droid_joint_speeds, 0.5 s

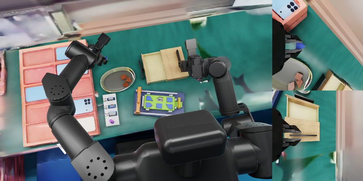R joints -14 -15 6 -105 -69 81 -54, 460 -195 102, 46 3 -89, 5 -100 0, 21. L joints -72 34 -97 -59 60 41 -22, 565 237 51, 24 -24 -94, -71 -70 0, 25. Camera 65 122 1175, 25 -4 -97, -14 -99 0

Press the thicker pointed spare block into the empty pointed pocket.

[0.00, 0.00, 0.00, 0.00, 0.00, 0.00, 0.00, 0.81, 0.14, -0.24, 0.65, 0.14, 1.04, 0.65, 1.43, 0.89]
